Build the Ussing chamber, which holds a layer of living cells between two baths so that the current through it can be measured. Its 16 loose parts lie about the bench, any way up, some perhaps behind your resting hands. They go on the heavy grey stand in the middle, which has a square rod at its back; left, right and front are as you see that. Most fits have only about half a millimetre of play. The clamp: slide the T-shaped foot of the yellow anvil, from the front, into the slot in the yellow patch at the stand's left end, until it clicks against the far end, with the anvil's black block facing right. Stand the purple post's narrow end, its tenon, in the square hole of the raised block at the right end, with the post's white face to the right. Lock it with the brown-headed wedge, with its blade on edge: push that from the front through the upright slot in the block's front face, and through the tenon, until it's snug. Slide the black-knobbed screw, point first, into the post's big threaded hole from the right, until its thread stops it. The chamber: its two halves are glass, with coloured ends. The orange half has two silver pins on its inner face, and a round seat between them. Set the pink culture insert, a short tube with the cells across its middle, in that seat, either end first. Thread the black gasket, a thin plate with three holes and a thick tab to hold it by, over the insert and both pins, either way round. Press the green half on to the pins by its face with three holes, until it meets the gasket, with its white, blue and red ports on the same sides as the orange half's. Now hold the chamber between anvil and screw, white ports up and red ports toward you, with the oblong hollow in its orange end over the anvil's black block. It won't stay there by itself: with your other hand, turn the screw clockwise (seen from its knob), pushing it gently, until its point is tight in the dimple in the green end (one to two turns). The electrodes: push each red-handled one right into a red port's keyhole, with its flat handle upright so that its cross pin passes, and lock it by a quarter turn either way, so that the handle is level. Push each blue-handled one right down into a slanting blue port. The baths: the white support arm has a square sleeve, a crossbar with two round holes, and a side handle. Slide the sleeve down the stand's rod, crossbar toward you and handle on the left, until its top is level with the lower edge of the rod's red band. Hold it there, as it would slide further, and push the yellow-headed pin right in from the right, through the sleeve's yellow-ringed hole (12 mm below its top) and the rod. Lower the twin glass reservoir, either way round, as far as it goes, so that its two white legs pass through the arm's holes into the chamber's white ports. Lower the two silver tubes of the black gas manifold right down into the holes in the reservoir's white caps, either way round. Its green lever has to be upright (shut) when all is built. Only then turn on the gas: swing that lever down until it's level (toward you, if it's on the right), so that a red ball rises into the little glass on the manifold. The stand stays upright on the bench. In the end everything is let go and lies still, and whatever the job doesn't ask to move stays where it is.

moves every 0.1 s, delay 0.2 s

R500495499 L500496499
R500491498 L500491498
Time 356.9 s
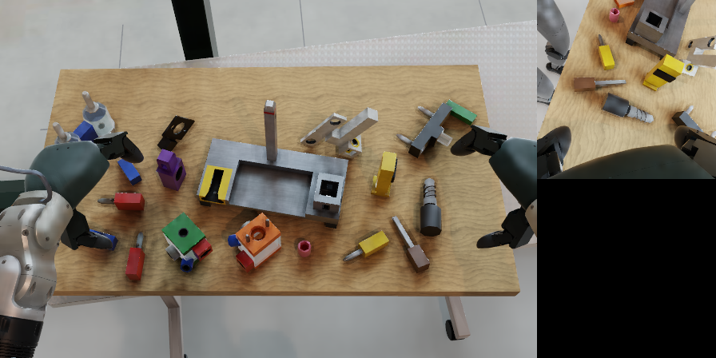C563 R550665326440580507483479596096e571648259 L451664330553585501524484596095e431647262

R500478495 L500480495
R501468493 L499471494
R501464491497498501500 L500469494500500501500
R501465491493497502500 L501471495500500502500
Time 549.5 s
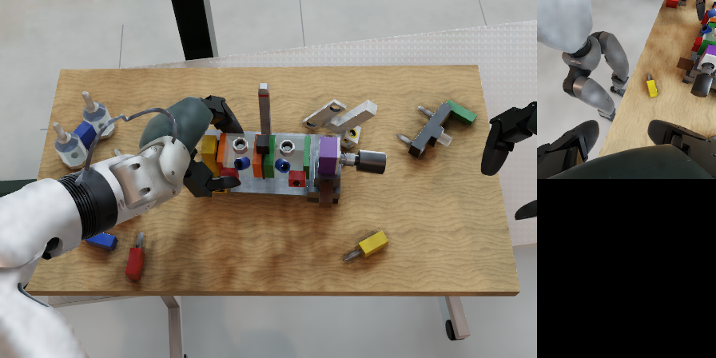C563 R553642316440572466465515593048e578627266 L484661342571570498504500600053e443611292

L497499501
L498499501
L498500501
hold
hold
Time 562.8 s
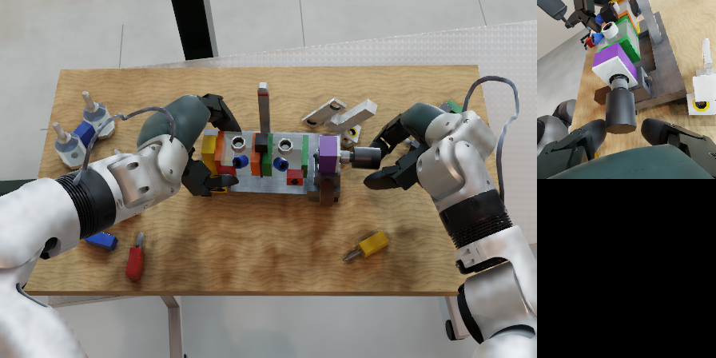C563 R522669336416552485506536593034e552644284 L483661343571570499503499600053e443611292

R500473507569501497505
R501475506569500496505
R500478504568499496505
R498482501567498496505
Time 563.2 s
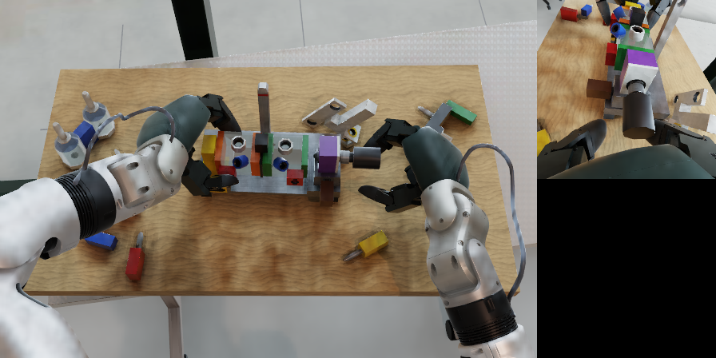C563 R522667338419548534508452587035e554658267 L483661343571570499503499600053e443611292

R497488498556498497500
R495496495543497497500
R496497496524497498495
R497500496510497498495
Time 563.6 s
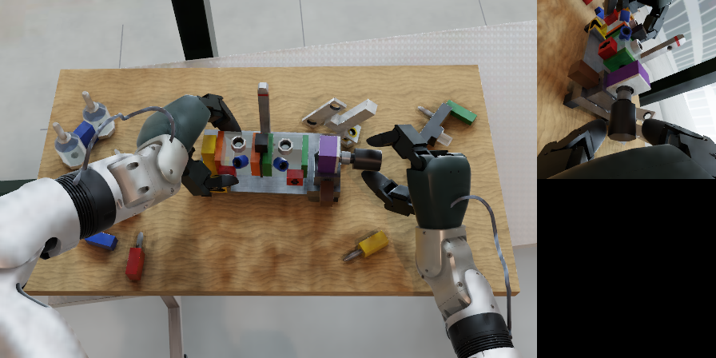C563 R523664340421522557507411545035e553659266 L483661343571570499503499600053e443611292

R499501498503499499491
R500503499500500498495
R501504499499500498491
R500504499499500498491
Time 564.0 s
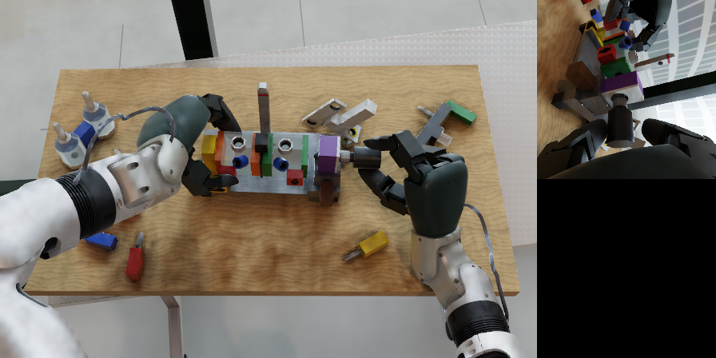C563 R522662340419516557506406535031e552658269 L483661343571570499503499600053e443611292

R501505499499500498491
R501504500499500499491
R501501499499500500491
R500500500500500500491
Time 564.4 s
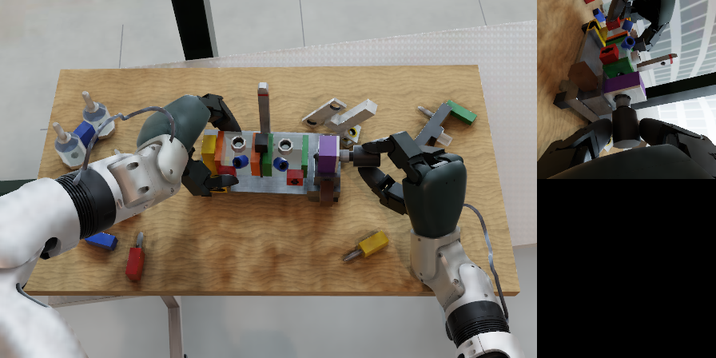C563 R521662340419518556504407536024e552658269 L483661343571570499503499600053e443611292

R500500500500500500495
R500500500500500500495
R500500500500500500495
R501501500491500500505
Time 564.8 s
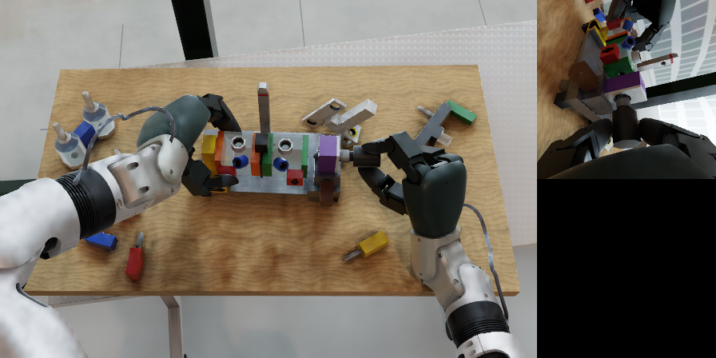C563 R521662340419518556504407536024e553658268 L483661343571570499503499600053e443611292

R501502499481500500500
R500500500466499502500
R500497502457499502500
R499496503451499503500
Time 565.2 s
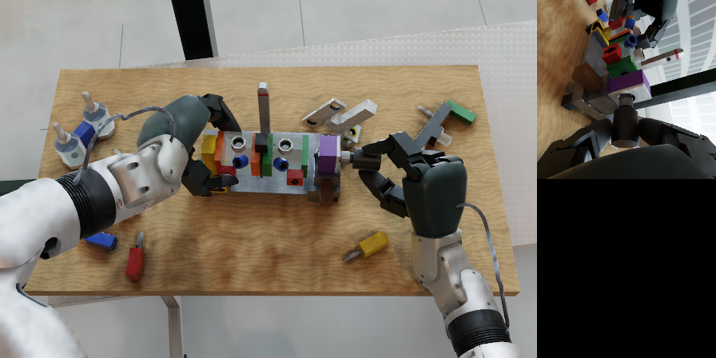C563 R521664339420532550504419558024e553659266 L483661343571570499503499600053e443611292

R499497502449500504500
R499497501449500505500
R499497500449500505500
R499498500449500505500
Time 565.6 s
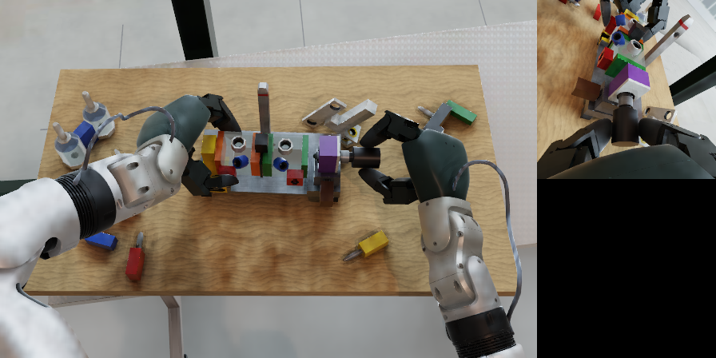C563 R521664339419552527505460592024e554656269 L483661343571570499503499600053e443611292

R498499500450500504500
R499500500450501504500
R499500500450501504500
R499501499458501504500
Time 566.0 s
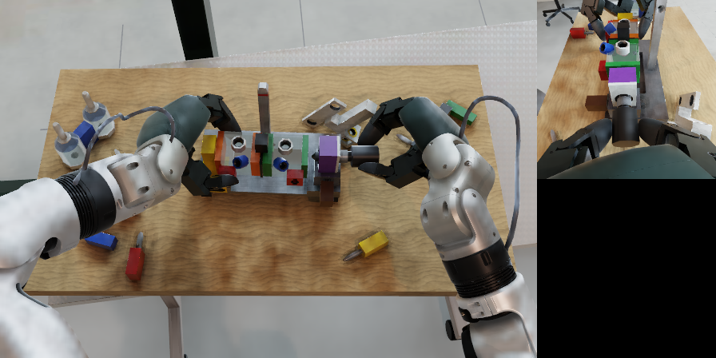C563 R521663339417554488505529596024e552644285 L483661343571570499503499600053e443611292

R499500499466500503500
R499500500481500502500
R500500500492500501500
hold
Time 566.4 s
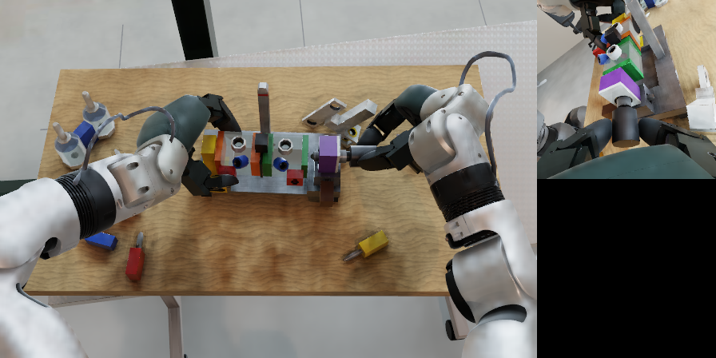C563 R520662339415545471505561579024e548634293 L483661343571570499503499600053e443611292

R499497500
R499497500
R499497501
R499497501
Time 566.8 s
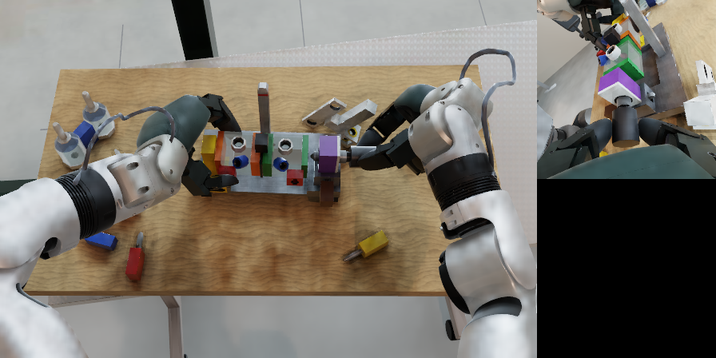C563 R520663339415544471505562578024e546632294 L483661343571570499503499600053e443611292

R499498501
R499498500
R499498500
R499498500
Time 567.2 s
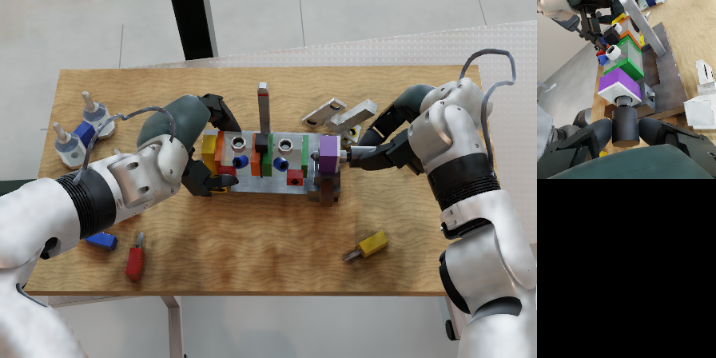C563 R521663339415544471505562578024e546632294 L483661343571570499503499600053e443611292

hold
hold
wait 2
R500499500500500501522
R500499501500500501522
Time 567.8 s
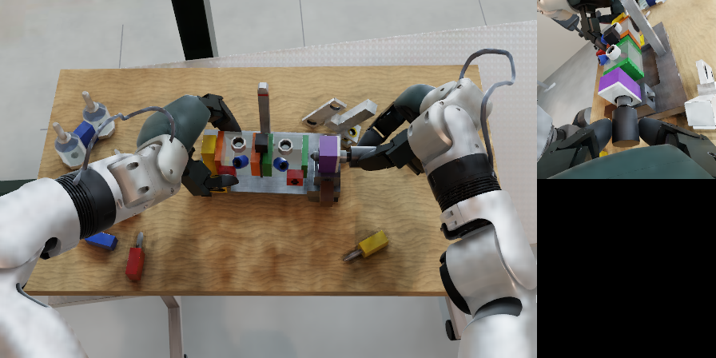C563 R520663338415545471505562579024e547632294 L483661343571570499503499600053e443611292

R501498501513500500514
R503498501525500499510
R499494501545499499508
R497488503558500498507
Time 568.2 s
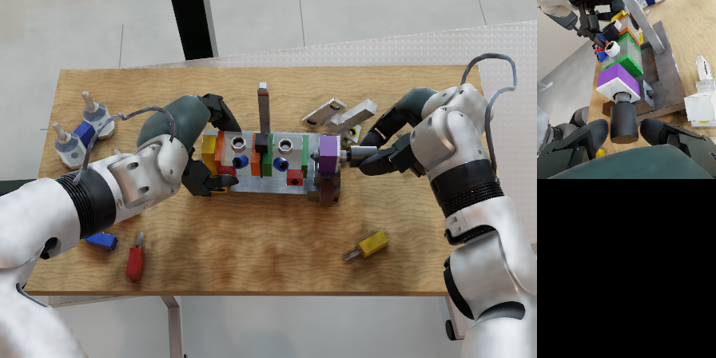C563 R521666337416549478505548587033e550640287 L483661343571570499503499600053e443611292

R499483504567501498506
R500479506570502497505
R501480506571502497505
R501482504570501496505
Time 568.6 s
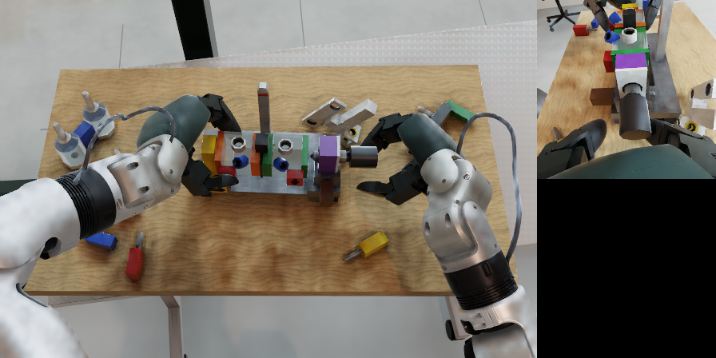C563 R521667337417553517507479598035e554654272 L483661343571570499503499600053e443611292

R499486501559499496505
R498493498547499497505
R497498496526499498495
R496502496511498498495
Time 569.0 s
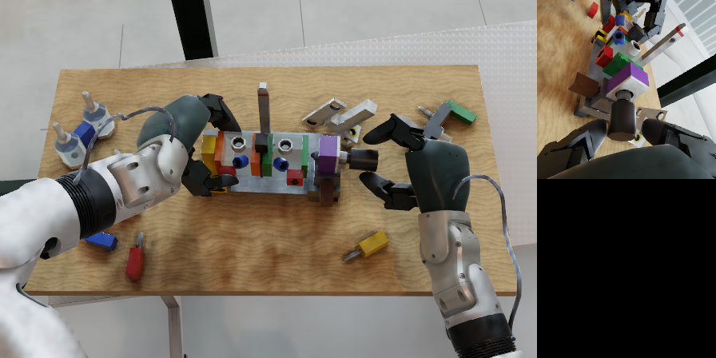C563 R522663340419535548507425566035e554659264 L483661343571570499503499600053e443611292

R497500497503499499491
R498502498501499499495
R498501498501500499491
R498501498501500499491
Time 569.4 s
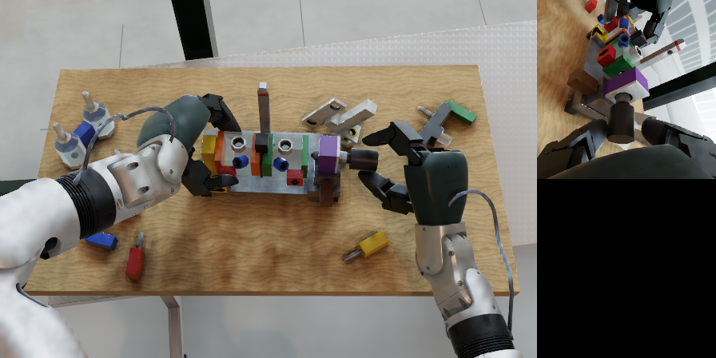C563 R522663340419531550506420559031e553659264 L483661343571570499503499600053e443611292

R499501499500500499491
R499500500500500500491
R500501500500500500491
R500501500500500500491
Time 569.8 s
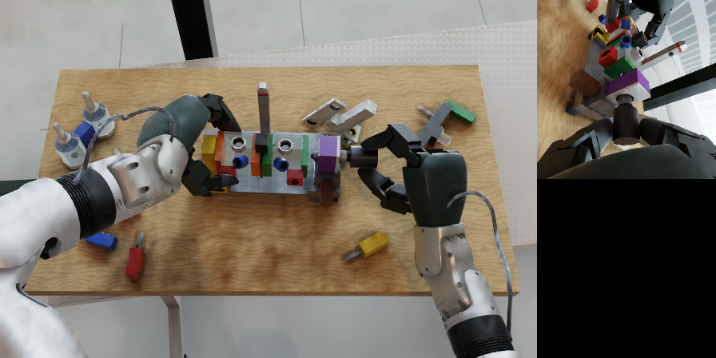C563 R521663339419531550505419559023e553659264 L483661343571570499503499600053e443611292

R500500500500500500495
R500500500500500500495
R499500500490500500495
R498500500480500500505
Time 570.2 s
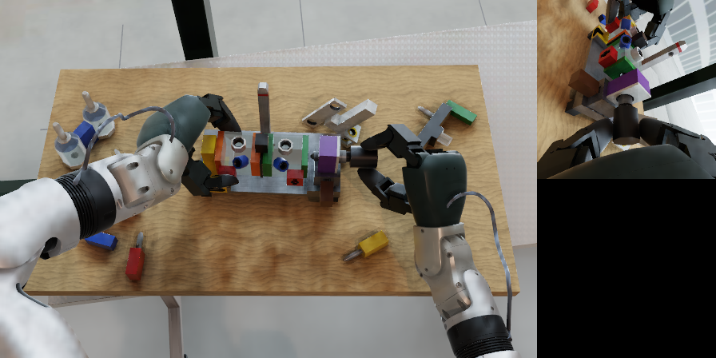C563 R521663339419531550505419559023e553659264 L483661343571570499503499600053e443611292

R499500501465500502500
R499500502454500504500
R499500502448500505500
R498500501448500506500
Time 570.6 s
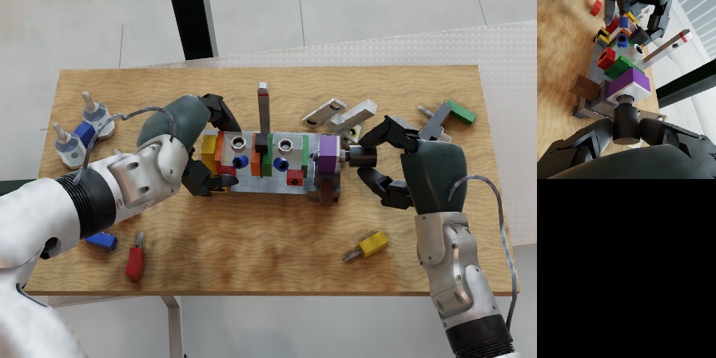C563 R521663339420548536504444582023e553658266 L483661343571570499503499600053e443611292

R498501500448501506500
R498502500448501505500
R498503500447501504500
R498504499447501504500
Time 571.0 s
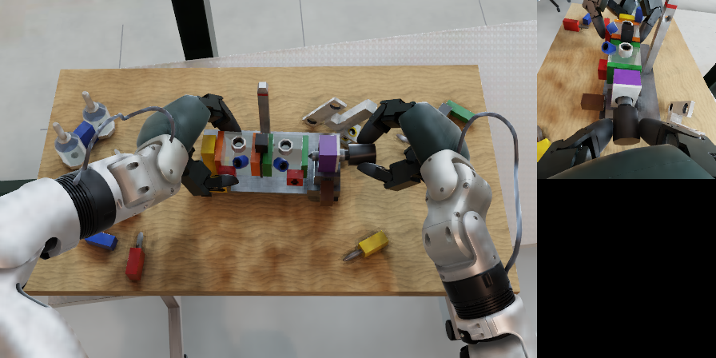C563 R520662339418557502505503600023e553649279 L483661343571570499503499600053e443611292

R498504498455501504500
R498504498464501504500
R498505497478500503500
R499508493486500503500
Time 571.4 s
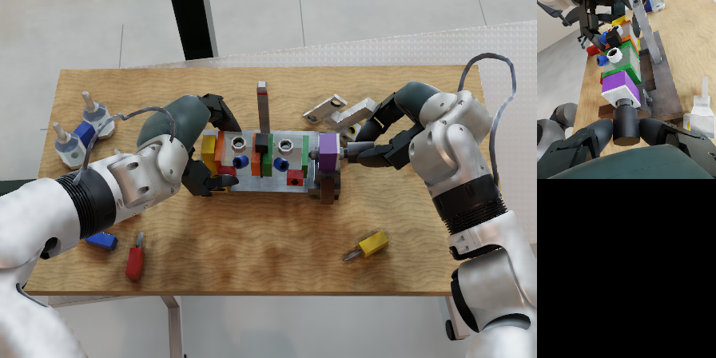C563 R520660341417550476506551586023e549635292 L483661343571570499503498600053e443611292

R498510492492499503500
R497509492493500503500
R497509492494500503505
R496509492494500503500
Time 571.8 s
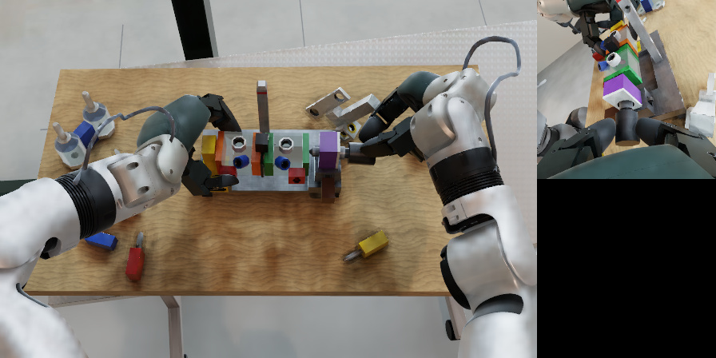C563 R521660341416548474507556582017e546630295 L483661343571570499503499600053e443611292

R495509492494499503505
R495508493494499503500
R495508493494499503505
R495508493494499503500
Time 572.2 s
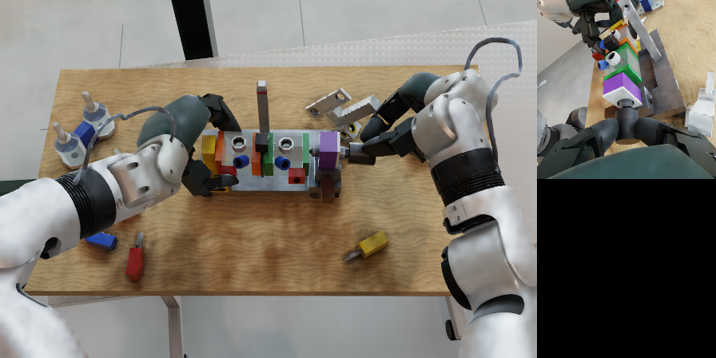C563 R522660341416548474507557582013e547631294 L483661343571570499503499600053e443611292

R495508493495499502505
R495509493495499502500
R494509493495499502500
R495508493494499503500
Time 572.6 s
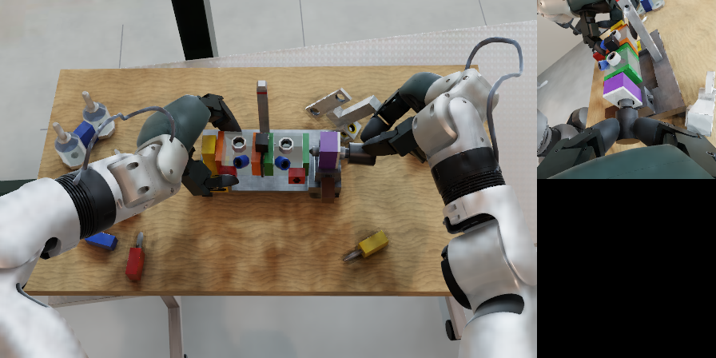C563 R522660341416547474507557582012e546630295 L483661343571570499503499600053e443611292

R495508493494500503500
R495509493495499502500 L499500501500499500490
R495509493495499502500 L499500501500498499490
R495508493495499502500
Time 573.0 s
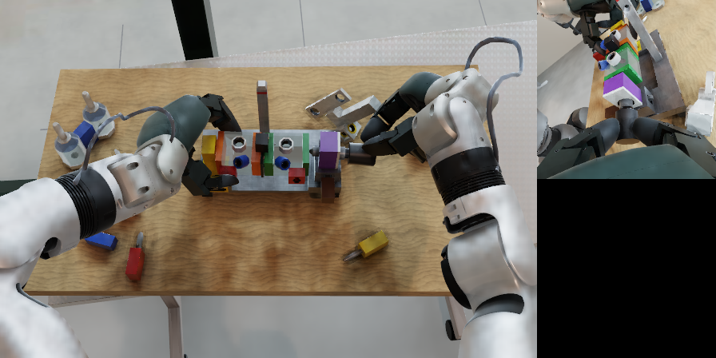C563 R522660341416547474507557582012e546630295 L483661343571570499503499600053e443611292

R495509493495499502500
R495509493495499502500
R495508493495499503500
R495508493495499503500
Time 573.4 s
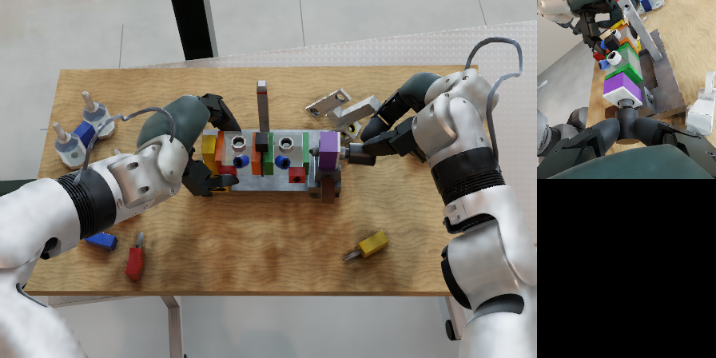C563 R522660341416547474507557582012e547630295 L483661343572570500501499600053e443611292

R495509493494499503500
R494509493494500503500
R495509493495500502500
R495508493495500502500
R494508493495499503500
R495509493495499503500
R495509493495499503500
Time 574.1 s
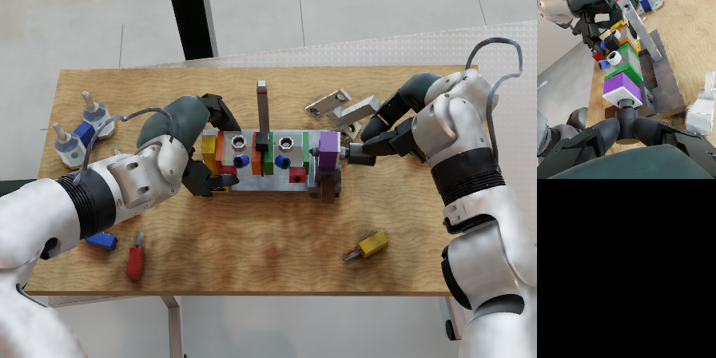C563 R522660341416547474507557582012e547630295 L483661343572570500501499600053e442611292

R495508493495499502500
R495508493494499502500
R495509493494499503533
R495509493495499503533
R497508496507497502524
R498505501520495501517
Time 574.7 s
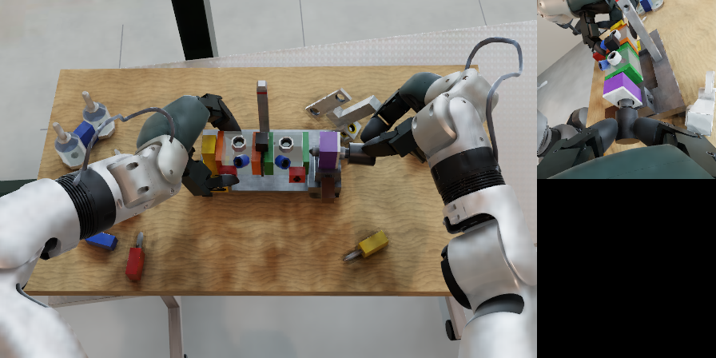C563 R521660341416547473507558581023e548633293 L483661343572570500501499600053e442611292

R499494505543497501512
R498486505558498501509
R497481503566499502507
R498476507570500500506
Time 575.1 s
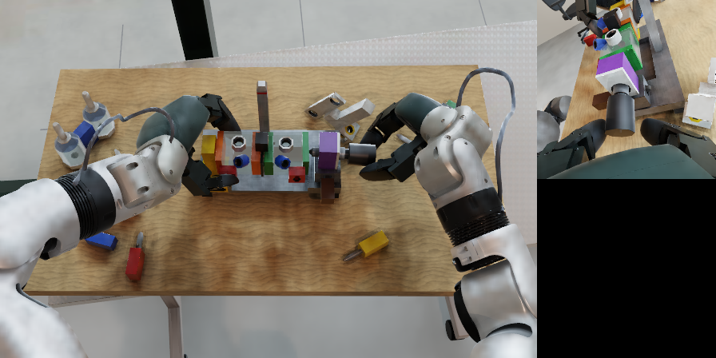C563 R521668338417554487503528596033e552644284 L483661343572570500501499600053e442611292

R499477506570500500505
R499480503569500499505
R498485501558499500505
R498491499546498500505
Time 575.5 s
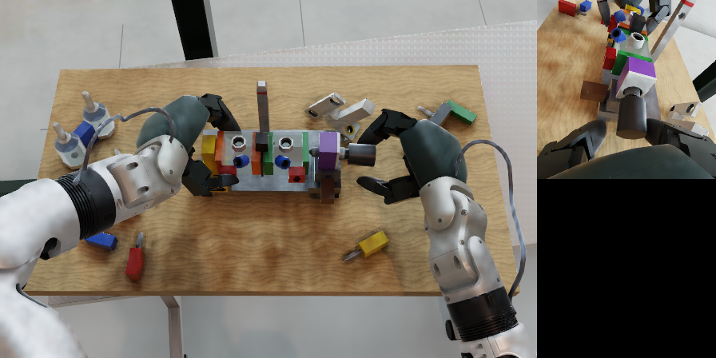C563 R521665341418545536504442581035e554657268 L483661343572570500501499600053e442611292

R498496498526498500495
R498499498511498500495
R499498499503499500491
R499499500501500500495
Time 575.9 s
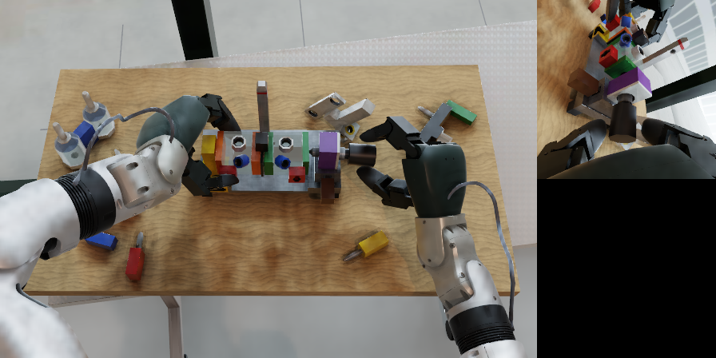C563 R521664341418533547502420560035e554658266 L483661343572570500501499600053e442611292

R499499500501500500491
R500498501501500500491
R500499500500500500491
R500499500500500500491
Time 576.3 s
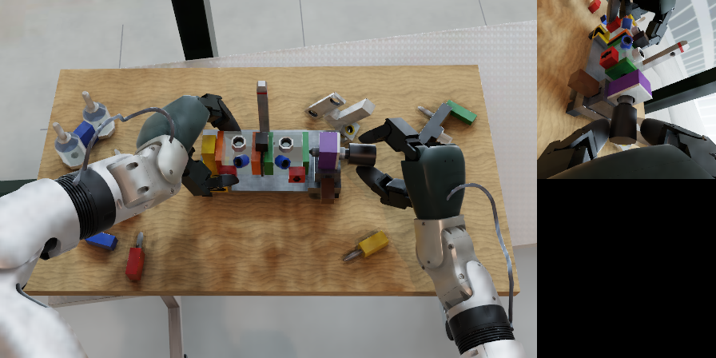C563 R521663341418532547502419559025e553658266 L483661343572570500501499600053e442611292

R500500500500500500491
R501500500500500500491
R501500500500500500495
R501500500500500500495
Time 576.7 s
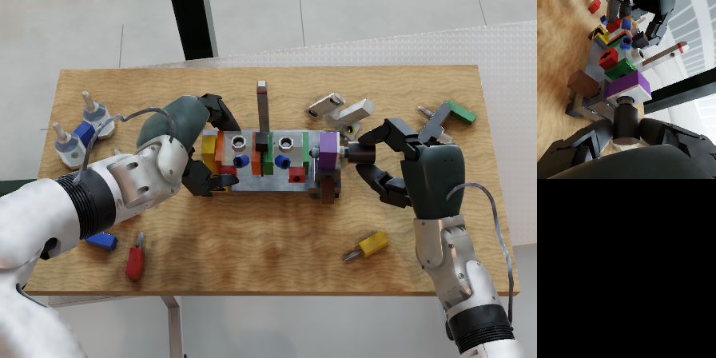C563 R521663341418532547502419559023e553658266 L483661343572570500501499600053e442611292

R500500501490500500495
R499500501480500500505
R500499502465500502500
R500500502455501502500
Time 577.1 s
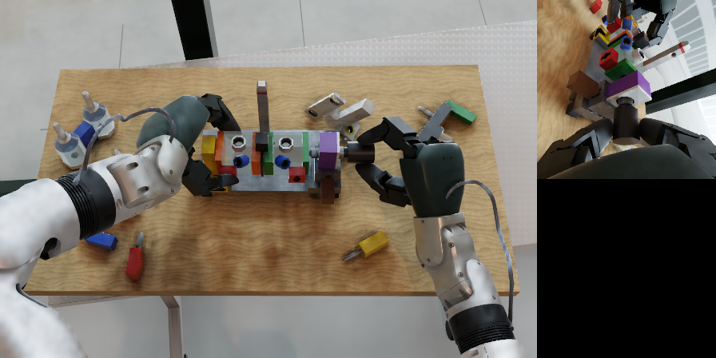C563 R520663341418538543500425566023e554658267 L483661343572570500501499600053e442611292

R500500502449501503500
R500500501447502503500
R500501501447502503500
R499502501448502502500
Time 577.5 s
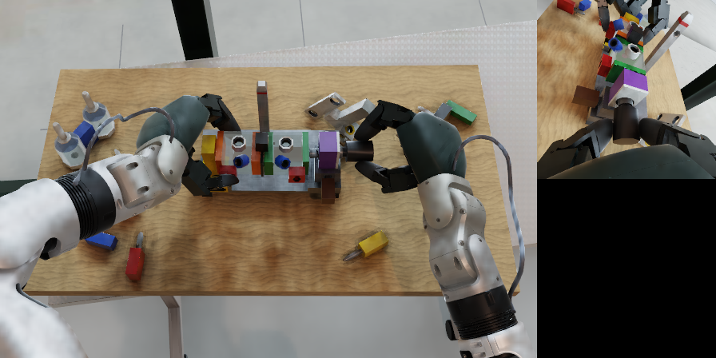C563 R520663341418555515500473596023e554653274 L483661343572570500501499600053e442611292

R499503500448502502500
R499504500448502502500
R500504499455502502500
R500505499463502501500
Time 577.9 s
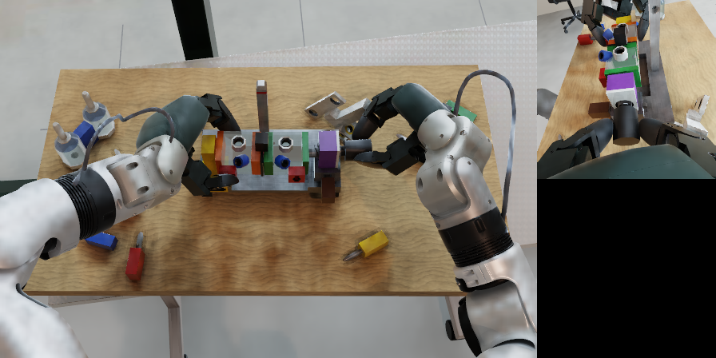C563 R519662341418554482501535594023e550640288 L483661343572570500501499600053e442611292

R500507496477501501505
R502511492486501501500
R500513491492500502505
R499512492493500502500
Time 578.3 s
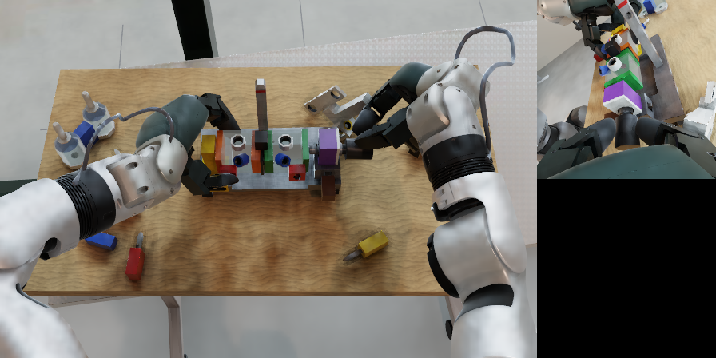C563 R520659343417548470503556583018e543627296 L483661343572570500501499600053e442611291

R500500500500500500500
R500500500500500500505
R499502499
R499502499
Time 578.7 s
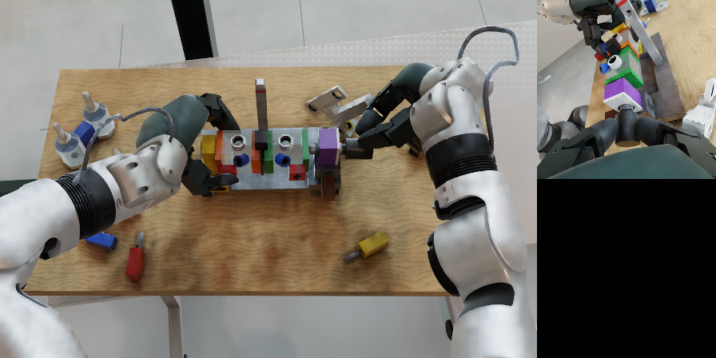C563 R520659343417548470503556583014e543626296 L483661343572570500501499600053e442611291

R499502498498500501505
R499502498
R498501498
R498501498499500501505
